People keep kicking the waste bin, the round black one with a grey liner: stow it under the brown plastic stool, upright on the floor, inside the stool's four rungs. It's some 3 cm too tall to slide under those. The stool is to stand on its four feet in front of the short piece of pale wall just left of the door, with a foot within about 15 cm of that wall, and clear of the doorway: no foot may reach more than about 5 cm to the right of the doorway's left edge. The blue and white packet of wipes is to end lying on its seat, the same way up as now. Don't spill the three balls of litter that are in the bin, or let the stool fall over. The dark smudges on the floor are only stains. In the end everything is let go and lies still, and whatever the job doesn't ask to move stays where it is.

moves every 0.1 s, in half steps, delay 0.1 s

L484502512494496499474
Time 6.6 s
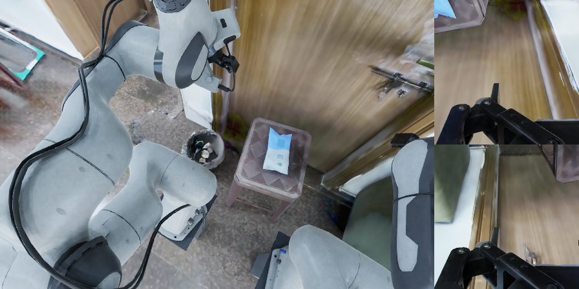C563 R626637313521588542414496552087e538592192 L500633388522587544413497549088e438592250

L469506526490490500474
L448520537482484499477
L435530547477480500487
L435530547476482501500
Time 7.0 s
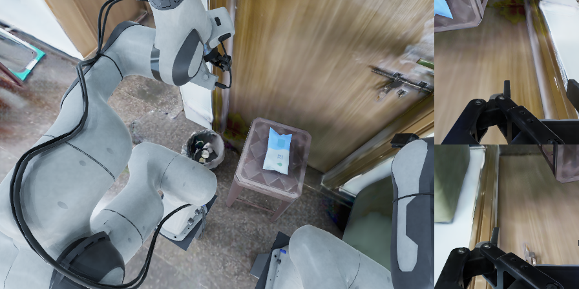C563 R626637313521588542414496552087e538592192 L495636390521589540410501544062e440590252

L437542543477482503500
L437550540477484503500
L435560537476484505500
L450544530482490503500
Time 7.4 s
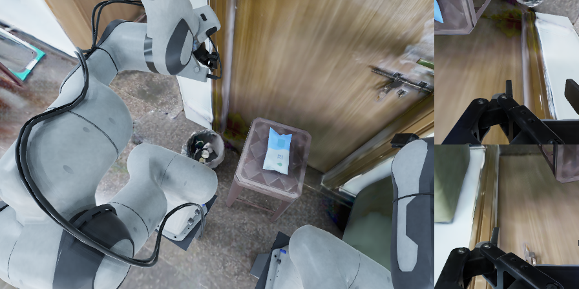C563 R626637313521588542414496552087e538592192 L486644395519593532406507534062e444584257

L453548528485490504500
L453554528487490502500
L449566529487488502500
L459552526490492503500
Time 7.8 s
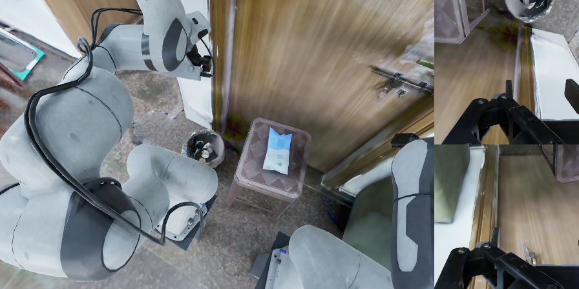C563 R626637313521588542414496552087e538592192 L479653397517595525404509528062e446579263

L461562525491494504500
L463570523492494503500
L459582521491492502500
L465566517492494503500
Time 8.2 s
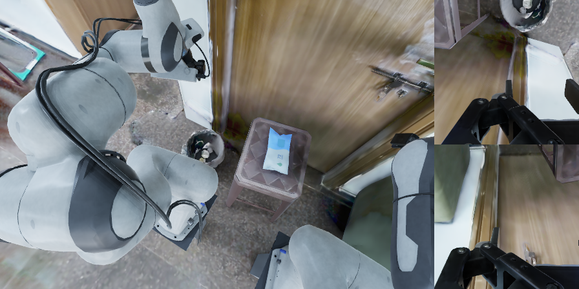C563 R626637313521588542414496552087e538592192 L474662399516597521403511523062e448575269

L466570515492494503500
L466574515494494502500
L465584517494494502500
L470568513495496504500
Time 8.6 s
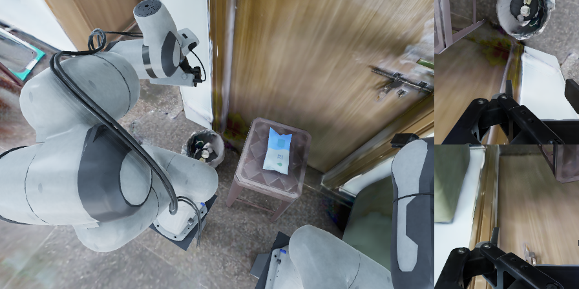C563 R626637313521588542414496552087e538592192 L470671400515597517403512519062e450572275

L471572512494496502500
L472576513494496502500
L470588513494496502500
L478570511
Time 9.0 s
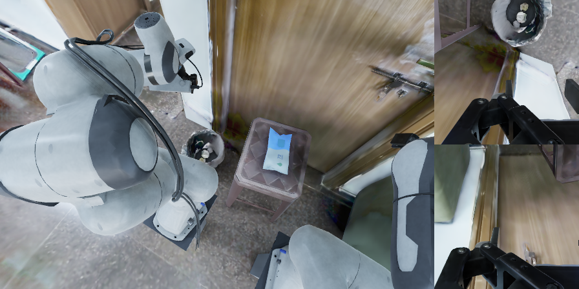C563 R626637313521588542414496552087e538592192 L466682401514598514402512515062e452569283

L484576512496498501500
L490578513494496499500
L490590513495496496500
L492572513
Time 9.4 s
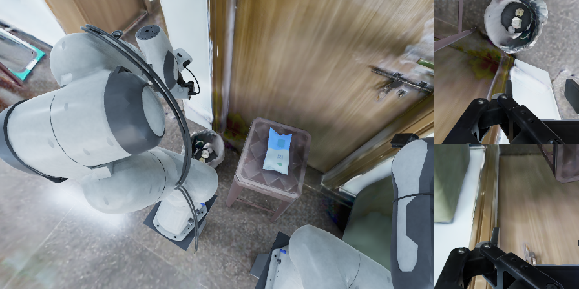C563 R626637313521588542414496552087e538592192 L462693401513598512401511512062e454567293

L490578513496498501500
L488582514496496501500
L486592515
L488572514497498502500
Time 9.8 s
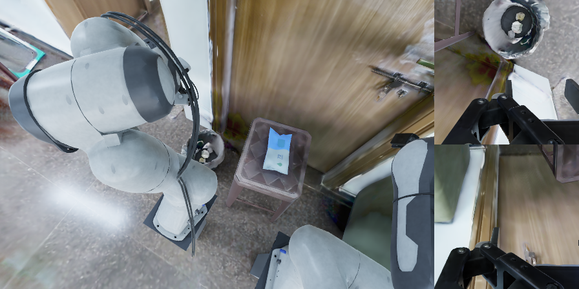C563 R626637313521588542414496552087e538592192 L461705401514598510401513510062e457566306

L484578515495498504500
L483580518495498504500
L481590522
L480574520498500507500
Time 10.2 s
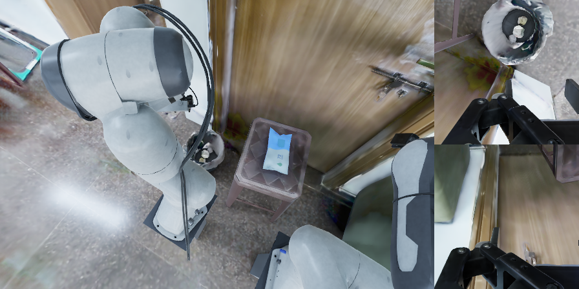C563 R626637313521588542414496552087e538592192 L460717401517598508402517506062e464567321

L479580521494500509500
L481584522496500508500
L484594522496500505500
L486578518496502505500
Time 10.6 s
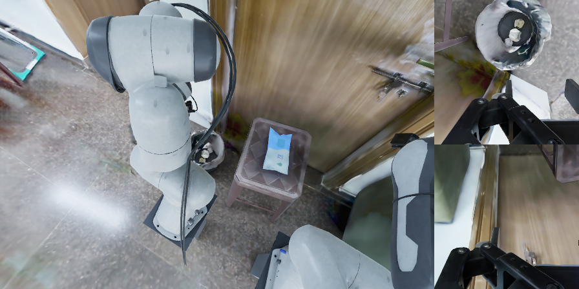C563 R626637313521588542414496552087e538592192 L458727401515599506401515505062e473571334

L483584518496500505500
L484588519
L486596518498498501500
L488578517
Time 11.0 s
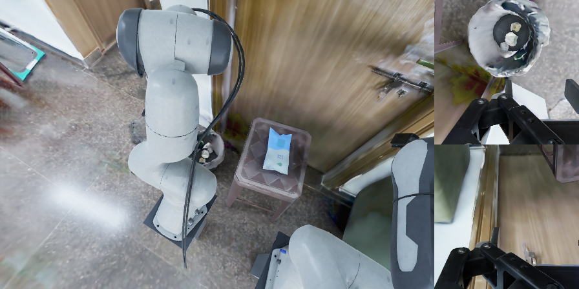C563 R626637313521588542414496552087e538592192 L456740401514599504401514503062e480579348

L488584517
L490588520500500503500
L492598519498500501500
L492580516
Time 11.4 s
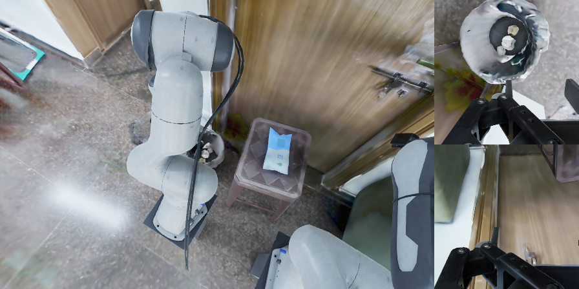C563 R626637313521588542414496552087e538592192 L455751401514599503401514502062e481588358

L492584516
L493588518501498502500
L493598518
L494580515
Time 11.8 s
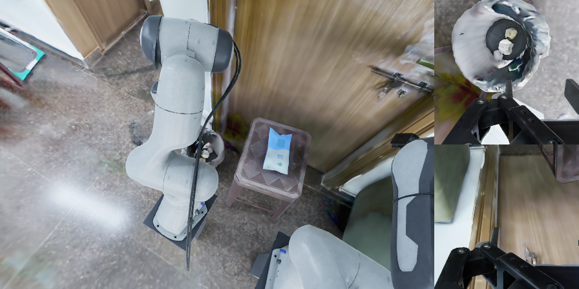C563 R626637313521588542414496552087e538592192 L454763402514599502401514501062e481598367

L494586515500500503500
L495590516
L496598518500498503500
L495580516
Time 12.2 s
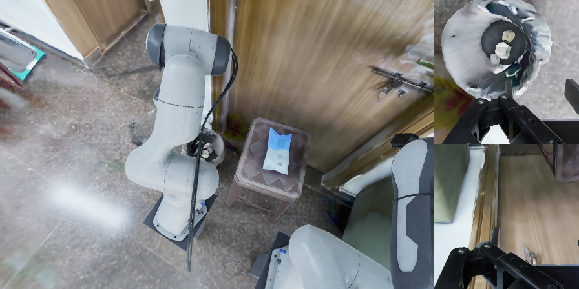C563 R626637313521588542414496552087e538592192 L454773402514599500401514501062e481607373

L494586515
L494590515
L496598515
L496580515
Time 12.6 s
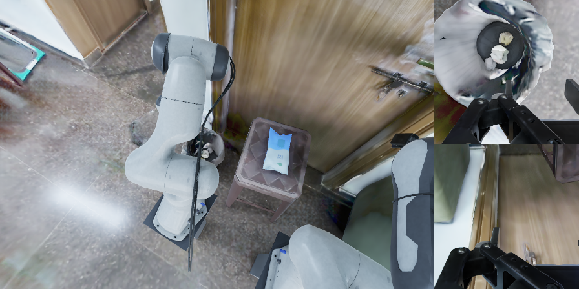C563 R626637313521588542414496552087e538592192 L453785402514599499401514500062e480617378

L495578514
L496570515501500502500
L499564516
L499558516
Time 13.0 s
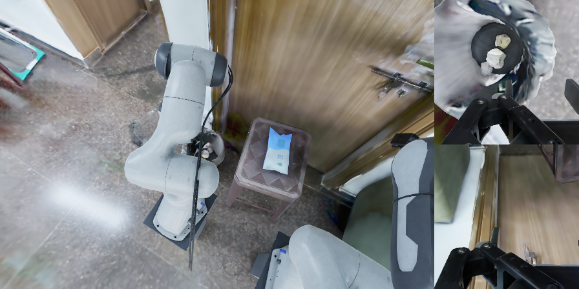C563 R626637313521588542414496552087e538592192 L453795402514599499401514500062e480627382

L501550514
L501542514
L502534513
L501530512
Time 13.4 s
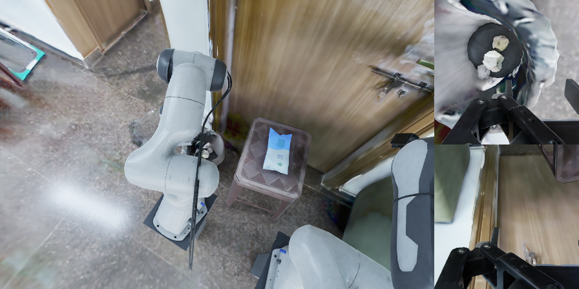C563 R626637313521588542414496552087e538592192 L452802402514599498401514500062e480634383

L501526512
L501526512
L501526512
L501520512
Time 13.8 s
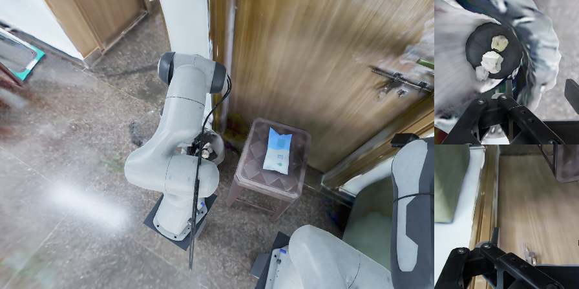C563 R626637313521588542414496552087e538592192 L452805402514599498401514500062e479637383

L500514510
L500508510
L502506509
L503504510
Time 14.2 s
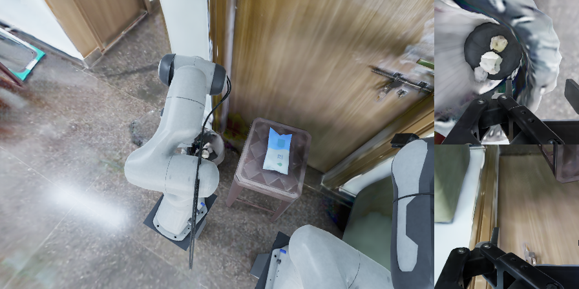C563 R626637313521588542414496552087e538592192 L452807402514599498401514500062e479639384

L503504510
L502504509
L501502504
hold
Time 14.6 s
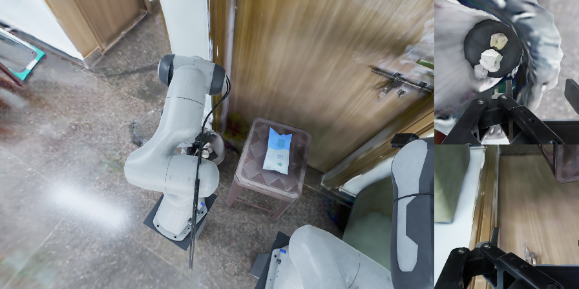C563 R626637313521588542414496552087e538592192 L453807403513599500401513500062e479639384

hold
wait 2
L503520500
L506540501
L507558502
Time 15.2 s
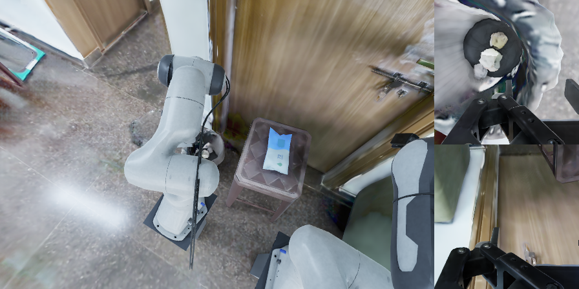C563 R626637313521588542414496552087e538592192 L453808403513599500401513500062e479640384

L506566501
L502564503
L501554504
L499542506
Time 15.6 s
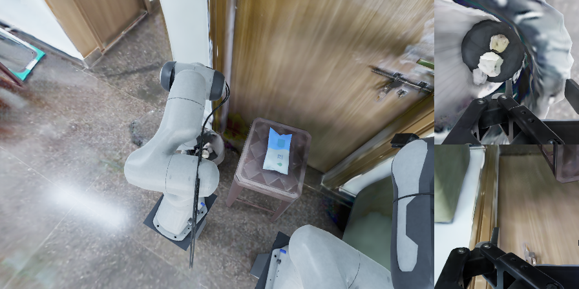C563 R626637313521588542414496552087e538592192 L454816403514599499401514500062e479647384

L499532508
L499526508
L500522507
L501522504
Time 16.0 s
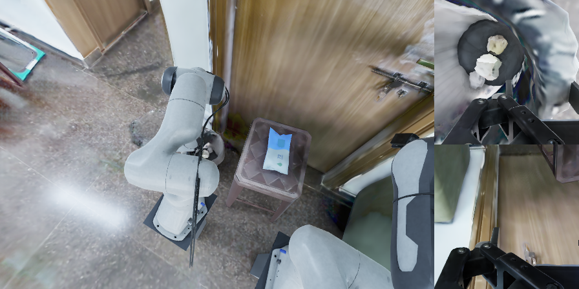C563 R626637313521588542414496552087e538592192 L454821403513599500401513501062e479653384

L501522504
L500520503
L500514503
L500508503
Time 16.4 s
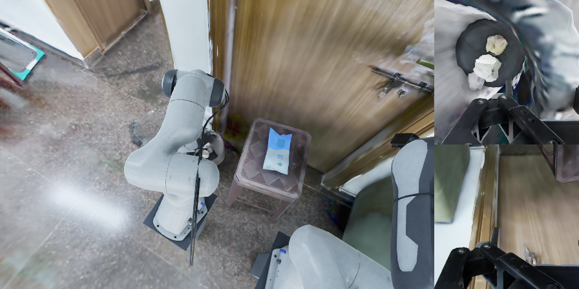C563 R626637313521588542414496552087e538592192 L454824404513599500401513501062e479655384

L500504503
hold
hold
hold
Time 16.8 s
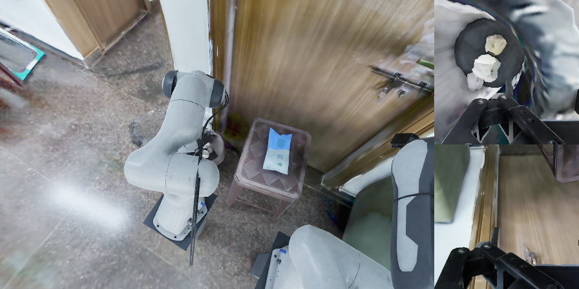C563 R626637313521588542414496552087e538592192 L454824404513599500401513501062e478656383

hold
hold
hold
L500500500500498500460
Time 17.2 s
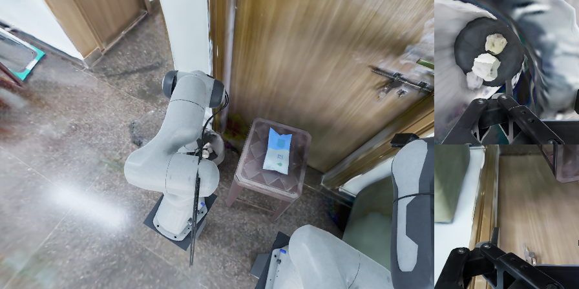C563 R626637313521588542414496552087e538592192 L454824404513599500401513499062e478656383

L500500500500500500460
L500500500500500500460
L500500500500500500460
L500500500500500500460
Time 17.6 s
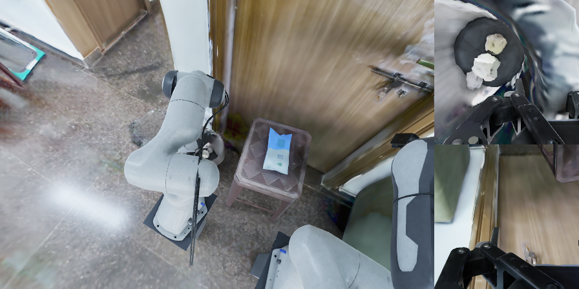C563 R626637313521588542414496552087e538592192 L454824404513599500401513499030e478656383

L500500500500500500470
L500500500500500500480
L503500500499500498490
L503500498499500498494
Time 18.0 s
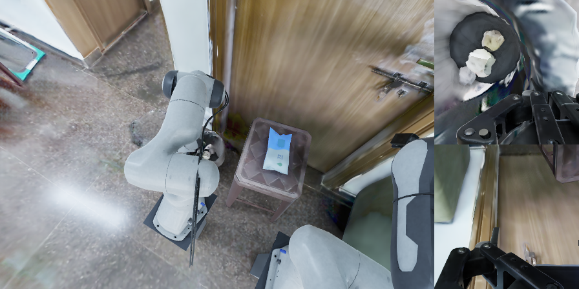C563 R626637313521588542414496552087e538592192 L454824404513599500401513499006e478656383

L503500498499500498494
L503500498499500498494
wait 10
L503484498
L503468498
L503442498
L503414498
L503394498
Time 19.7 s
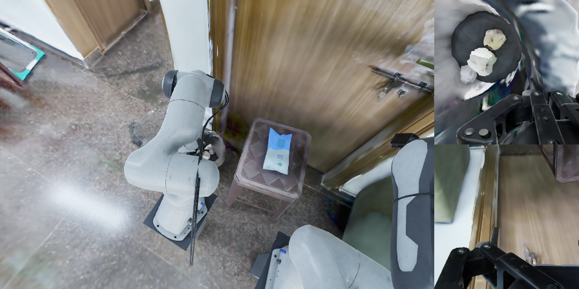C563 R626637313521588542414496552087e538592192 L454823404513599500401513498006e479654384

L503380498
L502384496
L502396493
L503420490
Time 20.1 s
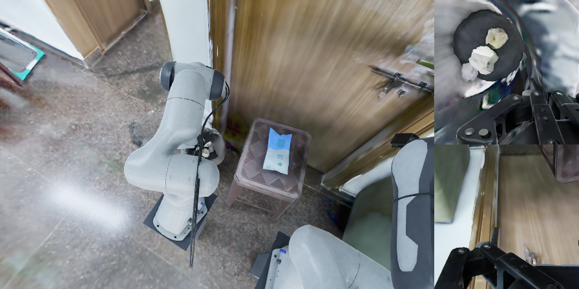C563 R626637313521588542414496552087e538592192 L454812405513599501401513498006e479645384

L503442488
L503458488
L502466489
L504468492
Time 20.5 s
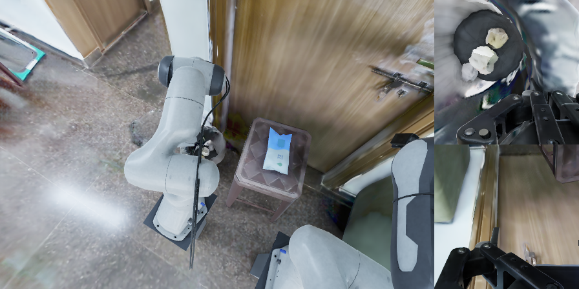C563 R626637313521588542414496552087e538592192 L454808405513599500401513498006e479640384

L504468495
L503470498
L503476500
L503486500
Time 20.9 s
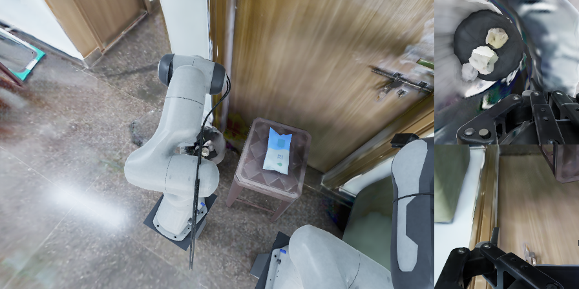C563 R626637313521588542414496552087e538592192 L454805404512599500401512499006e479638384

L503496500
hold
L500506500
L498508501
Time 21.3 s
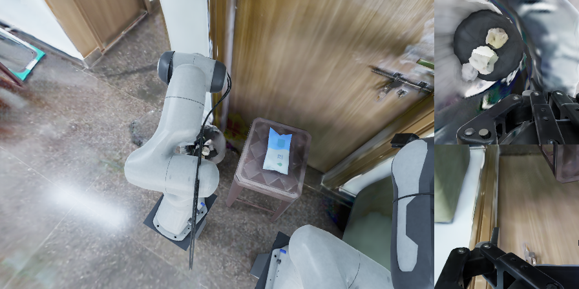C563 R626637313521588542414496552087e538592192 L455804404513599500401513499006e479636383

L498506501
L498506501
L498506501
L498506501
L498506501
L498506501
L498506501
L498506504
L499504506
L499504506
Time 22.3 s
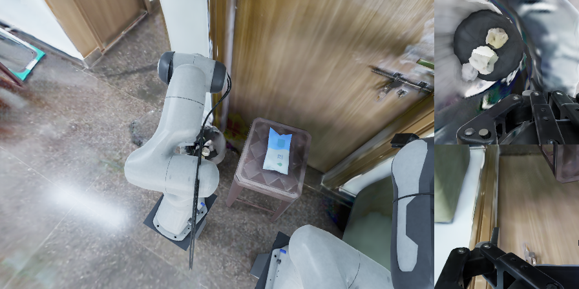C563 R626637313521588542414496552087e538592192 L455804403513599499401513499006e479636383

L498502504
hold
hold
hold
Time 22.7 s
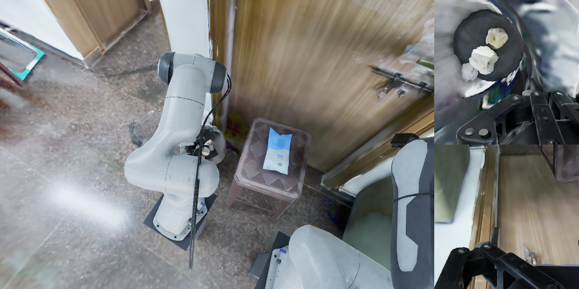C563 R626637313521588542414496552087e538592192 L454805404513599500401513499006e479637383

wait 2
L478498501500496500494
L456498501500492500494
L430500503500486500494
L412502504502482499494
L412504504500482497494
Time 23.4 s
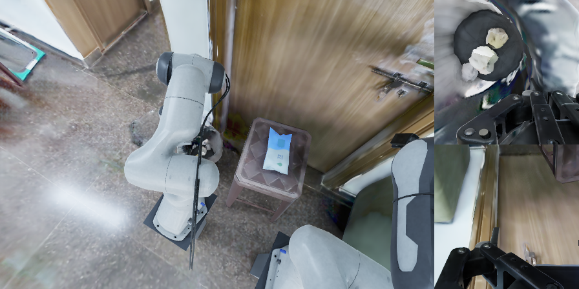C563 R626637313521588542414496552087e538592192 L446804404512599500401512494006e476637384

L411506505500482497494
L412508506500482497494
L410508508500480497494
L435508507500486497494
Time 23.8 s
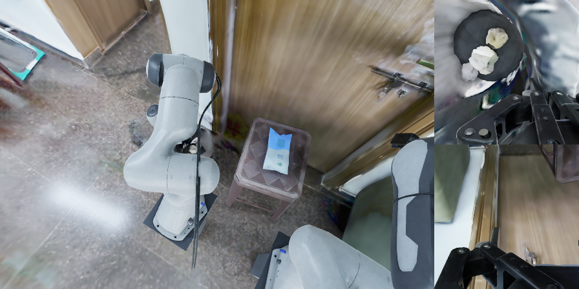C563 R626637313521588542414496552087e538592192 L433804405512599502402512485006e470638384

L435510507500486497494
L430510508500484497494
L420512508500482497494
L436510508500486497494
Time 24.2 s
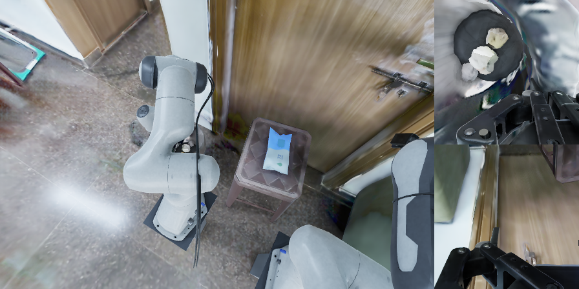C563 R626637313521588542414496552087e538592192 L420805405512599503404512476006e463641384

L430512508500484497494
L426514508500484497494
L416514508500482497494
L433514508500486497494
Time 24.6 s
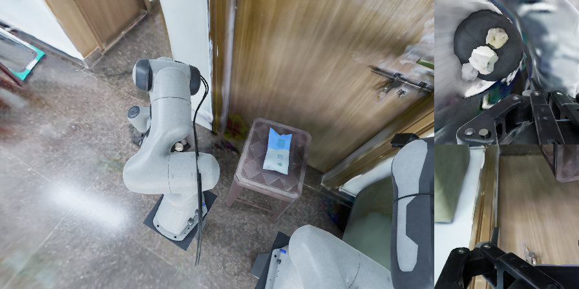C563 R626637313521588542414496552087e538592192 L411806406512599504406512469006e458643384

L429514509500484497494
L424516510500482497494
L416516511500482497494
L432514509500486497494
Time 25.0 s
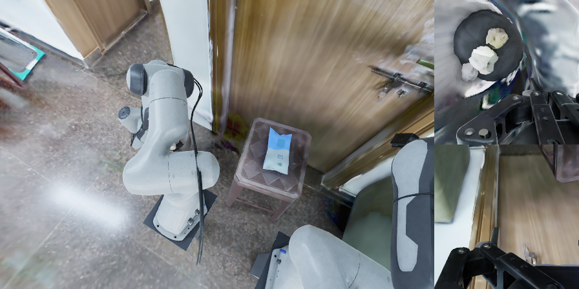C563 R626637313521588542414496552087e538592192 L399807406511599505409512461006e452647383

L429526509500486497494
L430536510500484497494
L437540510500486497494
L449552509502490499494
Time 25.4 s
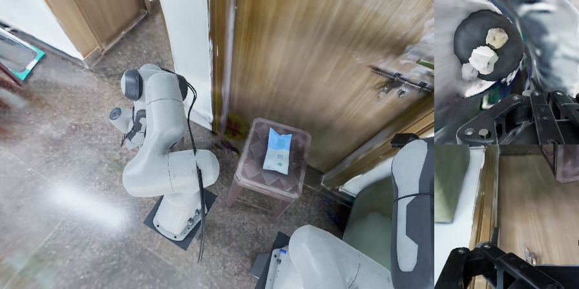C563 R626637313521588542415496552087e538592192 L387810407511599505413512453006e446653381

L463556508502494499494
L474558509502494499494
L482552509e466552478
L486542511e467540480
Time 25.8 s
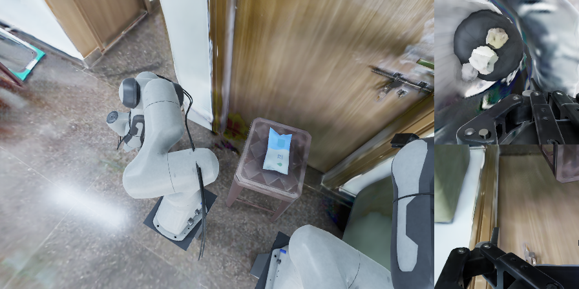C563 R626637313521588542415496552087e538592192 L383817406511599505414512450006e442660379

L488534511
L487528512
L490526513
L493526510
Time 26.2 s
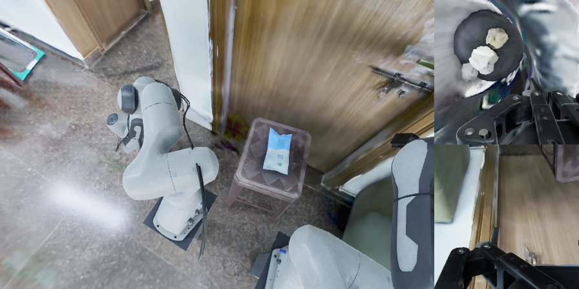C563 R626637313521588542415496552087e538592192 L382821406512599505414513450006e439664377

L496526511e472520483
L496526508e471518482
L494520509
L494512509
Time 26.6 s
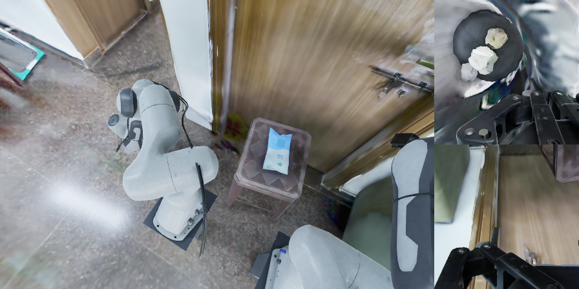C563 R626637313521588542415496552087e538592192 L382824407512599505414513451006e438667376

L494510509
L496510508
L496510508
L498510507
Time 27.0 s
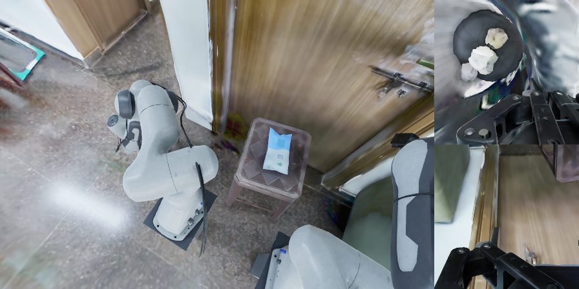C563 R626637313521588542415496552087e538592192 L381824407512599505414513451006e436667375

L499510506
L498508504
L498506501
hold
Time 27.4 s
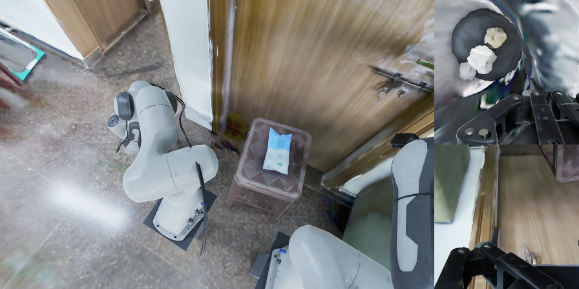C563 R626637313521588542415496552087e538592192 L381824408511599507415513450006e436667375

hold
hold
R498510507501498504500 L502504499500500500540
R496522515502498509500 L502504499500500500540
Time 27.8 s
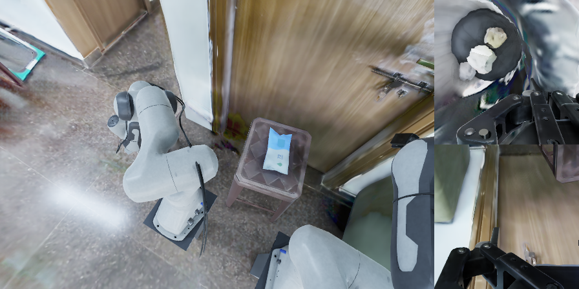C563 R626637313521588542415496552087e538592193 L381824408511599507415513450007e435667375

R491538527504496515500 L500482497499500498540
R487552540506494521500 L500460493500502497540
R487560550507492525500 L506430488502502493540e479418509
R487564555507490525500 L518402484503504488540e476386511
